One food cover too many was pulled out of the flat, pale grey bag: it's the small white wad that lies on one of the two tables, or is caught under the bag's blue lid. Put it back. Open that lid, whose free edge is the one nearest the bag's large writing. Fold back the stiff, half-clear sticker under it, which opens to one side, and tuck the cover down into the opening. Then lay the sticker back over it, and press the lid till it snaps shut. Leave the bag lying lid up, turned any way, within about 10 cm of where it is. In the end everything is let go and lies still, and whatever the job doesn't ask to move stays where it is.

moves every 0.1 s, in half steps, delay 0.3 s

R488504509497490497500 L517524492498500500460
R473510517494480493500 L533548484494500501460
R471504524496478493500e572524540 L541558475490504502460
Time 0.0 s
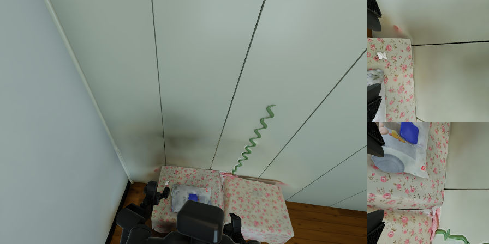C545 R576794326488556582599503513083e589726195 L470763357517559579598497481082e441751239

R471504524494478493500e575524547 L542556479492504502460e468482485
R471506524493476489500 L540558480492502502460e467482490
R469502524496478493500 L541560475490504502462
R469504524496478493500 L542556477492502502475
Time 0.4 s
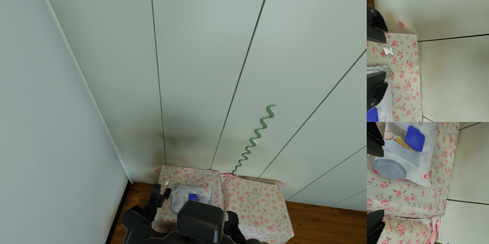C545 R572797329480561577597500525083e598729201 L475771355516561578598498481043e440749235

R471508524494476491500 L542558477492502502490
R473506523494478493500 L540556478492502502500
R467508527494476491500 L533546482494502501500
R460512528491470488500 L531542484494502501500e497500503
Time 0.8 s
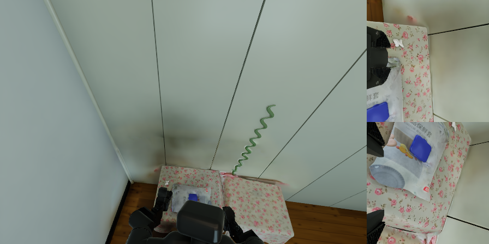C545 R566798333472566570591495541083e607735211 L483782351516565574598499480000e437747234

R457510533493466487500 L529542485
R457510535493466489500 L531540484496502501500
R459514533491466488500 L529542483494502501500
R459514535491466488500 L529542485494502501500
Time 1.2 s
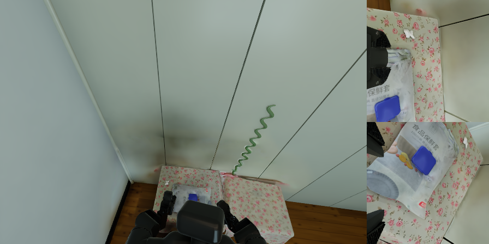C545 R558801337464572559581493559083e615741228 L489791348515568572598499480000e438748234

R459512535493468487500 L530538488494500501500
R461514534492468485500 L532538486
R461514532491466488500 L526530489496500501500
R463512534491466488500 L518526489
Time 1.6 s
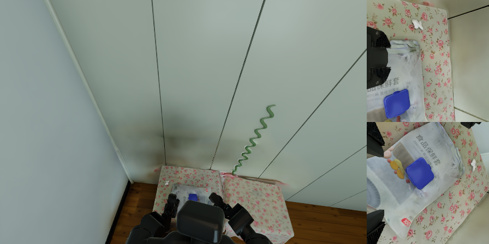C545 R549804343457579543563492577083e620744251 L495800345515571569598500479000e439748234

R463514534492468485500 L515520494e495502512
R461514534492468485500 L515520494498500500500e495502512
R464514529491468488500 L515520492
R472512528493474489500 L513516495498502500500
